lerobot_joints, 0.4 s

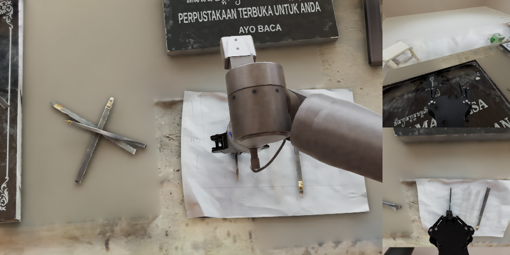R joints 83 67 -115 -115 142 32 -58, 296 -264 13, 0 1 -100, -1 -100 -1, 0. L joints 7 20 -20 -117 3 54 -41, 475 342 138, 80 -20 -57, -26 -96 -2, 70. Camera 150 -172 757, 24 -3 -97, -6 -100 1
{"right_j1.pos": 82.8, "right_j2.pos": 66.6, "right_j3.pos": -114.8, "right_j4.pos": -115.4, "right_j5.pos": 141.8, "right_j6.pos": 32.3, "right_j7.pos": -58.0, "right_grip.pos": 0, "left_j1.pos": 7.0, "left_j2.pos": 20.1, "left_j3.pos": -19.8, "left_j4.pos": -117.1, "left_j5.pos": 3.1, "left_j6.pos": 53.8, "left_j7.pos": -40.8, "left_grip.pos": 100}

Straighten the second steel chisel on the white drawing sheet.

{"right_j1.pos": 82.9, "right_j2.pos": 67.6, "right_j3.pos": -115.0, "right_j4.pos": -115.0, "right_j5.pos": 141.3, "right_j6.pos": 33.3, "right_j7.pos": -57.7, "right_grip.pos": 0, "left_j1.pos": 7.0, "left_j2.pos": 20.1, "left_j3.pos": -19.8, "left_j4.pos": -117.1, "left_j5.pos": 3.1, "left_j6.pos": 53.8, "left_j7.pos": -40.8, "left_grip.pos": 100}
